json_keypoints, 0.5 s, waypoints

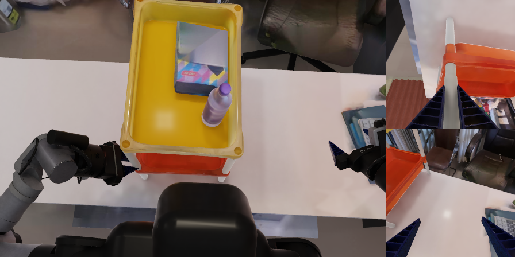R 340 -427 344, 75 29 -60, 36 -93 0, 103. L 275 168 207, 11 -53 -84, 98 21 0, 21. Camera 59 -4 1252, 31 0 -95, 3 -100 1
{"right": {"points": [250.7, -460.9, 415.9, 318.0, -369.0, 343.5, 362.5, -484.1, 344.1]}, "left": {"points": [261.5, 231.6, 308.5, 295.2, 172.8, 207.3, 255.0, 164.1, 207.4]}}

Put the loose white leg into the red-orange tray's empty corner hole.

{"left": {"points": [261.2, 232.0, 294.2, 284.3, 170.9, 193.0, 264.7, 166.6, 193.1]}}
